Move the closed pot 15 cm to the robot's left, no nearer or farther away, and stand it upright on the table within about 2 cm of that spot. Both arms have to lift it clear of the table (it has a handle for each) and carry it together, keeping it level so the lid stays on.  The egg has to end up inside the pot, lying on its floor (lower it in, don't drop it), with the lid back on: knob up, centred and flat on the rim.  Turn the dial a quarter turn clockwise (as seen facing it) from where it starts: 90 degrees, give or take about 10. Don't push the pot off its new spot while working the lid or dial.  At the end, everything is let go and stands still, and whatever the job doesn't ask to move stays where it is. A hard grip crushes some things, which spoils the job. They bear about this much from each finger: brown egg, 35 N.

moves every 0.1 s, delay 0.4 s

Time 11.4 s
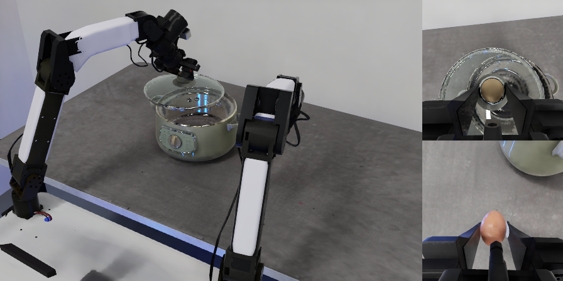C533 R528689511469593518545498589042 L480660577534580549581501442045

R474476520506515504490 L472485529506490497490
R473479521506515504490 L473485528506491497490
R473482523506515503490 L478484524506492497490
R474483523506516503490 L482483520506494497490
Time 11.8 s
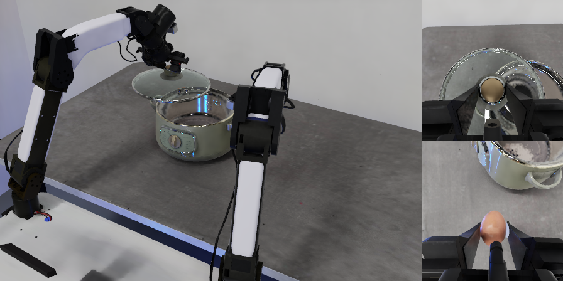C533 R519679516469591528561496579042 L469659588528580552587502451045

R474482524507516502490 L489483515506495497490
R474482524507516502490 L493483512506497497490
R475482526507516503490 L494483511506497497490
R476483526507516503490 L493483512506497497490
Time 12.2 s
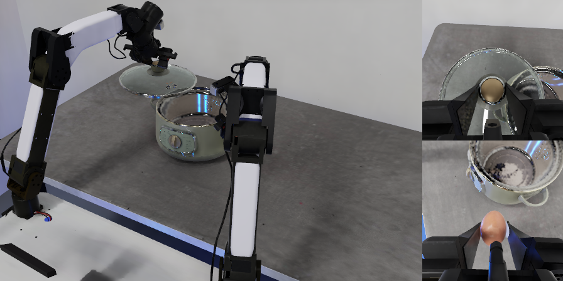C533 R507673524470587538575497566042 L458660596522580555592502461045

R481489530507516503490 L493483512506497497490
R486493533507516503490 L494483512506497497490
R493497538507517503490 L494483511506497497490
R496499540507517502490 L494483511506497497490
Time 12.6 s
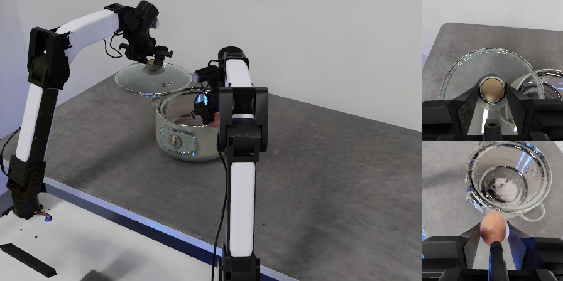C533 R497669531474584547585496553042 L456660598520580556593502463045

R497499542507516502490 L496483510506497497490
R496499541507516503490 L497483510506498497490
R497502538506513502490 L500483508506498497490
R498506535506511502490 L500483508506498497490
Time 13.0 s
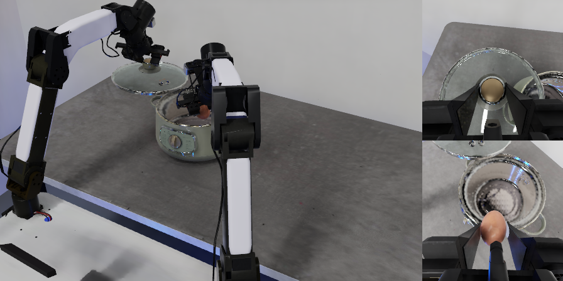C533 R491669543481581556594498534042 L452660600518580557594503466045

R499511530505507500490 L501483507506499497490
R499513527504504500490 L501483507506499497490
R498513526503502499490 L501483507506499497490
R498515526503502499490 L501483507506499497490
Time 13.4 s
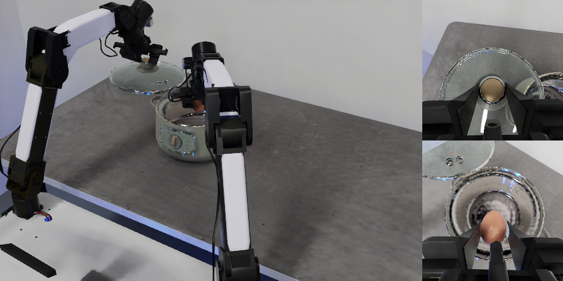C533 R489672555487578561598500521042 L451660600518580557594502467045

R499516524503502499490 L502483507506499497490
R499516523503501499490 L502483507506499497490
R499513520503501499490 L501483507506499497490
R500512517503501498490 L502483507506499497490
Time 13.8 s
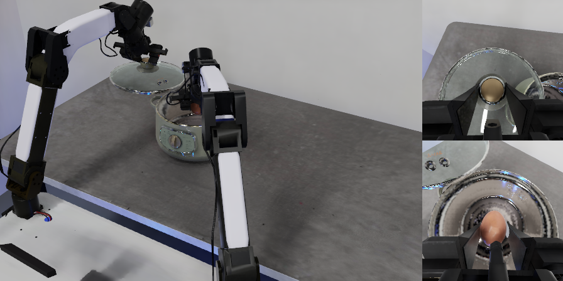C533 R488679564488577563598501517042 L451660600518580557594502467045

R500511514503501498490 L502483507506499497490
R501511513503501499490 L502483507506499497490
R501510512503501499490 L502483507506499497490
R501508512504501499490 L501483507506499497490
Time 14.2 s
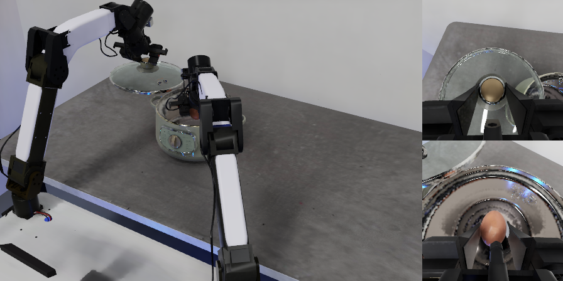C533 R487688571489577563599501517042 L451660600518580557594502467045

R501505510504501499490 L501486506505499498490
R501503509503501499490 L499490503503499499490
R502503509503501499490 L499492502
R502504508502501499490 L498494502
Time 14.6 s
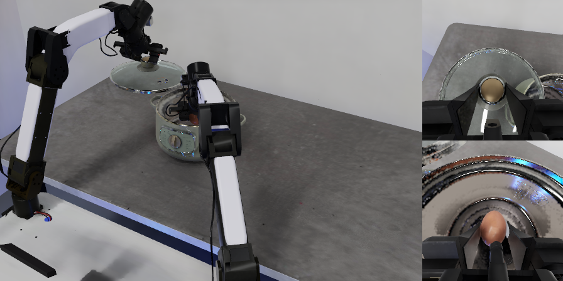C533 R487693573489577562599501517042 L452658601519579558594502467045

R502503508503501499490 L498494502
R501502507503501499490 L498495502
R501504506 L498495502
R502504505 L499494502
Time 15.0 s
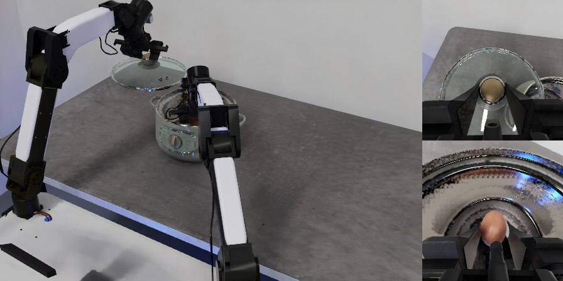C533 R486696575489577563599501517042 L452657602520578559594502467045

R502504504 L499494502
R502504503 L498495502
R502504502 L498496502
R502504502 L498496502
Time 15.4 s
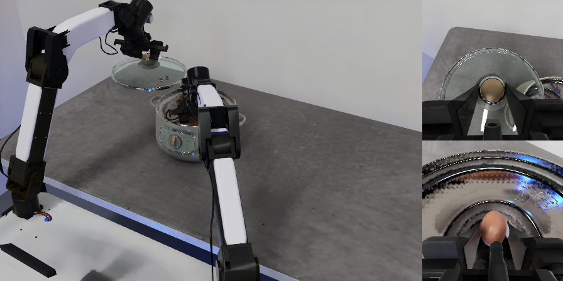C533 R486697576488575565599501517042 L452657602520578559594502467045

R502504502 L499496502
R502504502 L499496502
R502504502 L499496502
R502504501 L498496502
R502504501 L498496502
R502504501 L499496502
R502504501 L499496502
R503504501 L499496502
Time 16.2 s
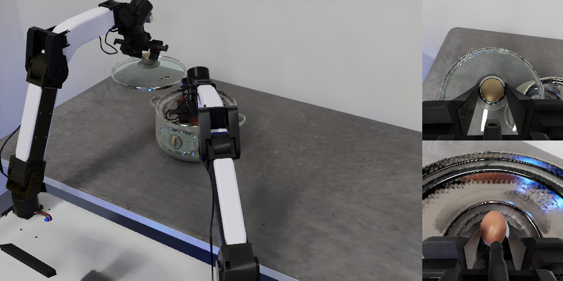C533 R486697577488575565599501517042 L452656602520578559594501467045

R502504500499501498514 L498496502
R502504500499501498511 L499496502
R502504501500501498507 L499496502
R502500503 L499496502
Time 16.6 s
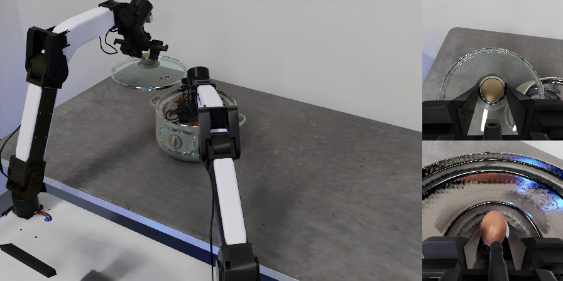C533 R486697577488575565599501517042 L452656602520578559594501467045

R502499503 L499496502
R502498503 L499496502
R503494501 L498496502
R503491499 L499496502
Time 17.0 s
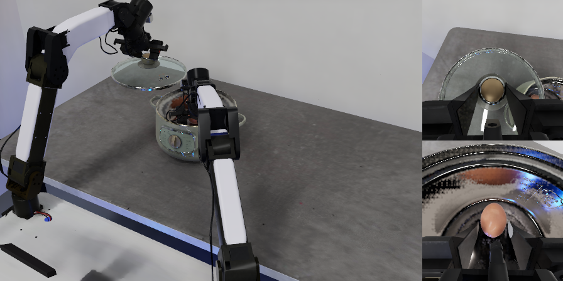C533 R486698576489577563599501517052 L452656602520578559594501467045

R503482496 L499496501
R503473494 L499496501
R504466492 L499496501
R504466490 L499496501
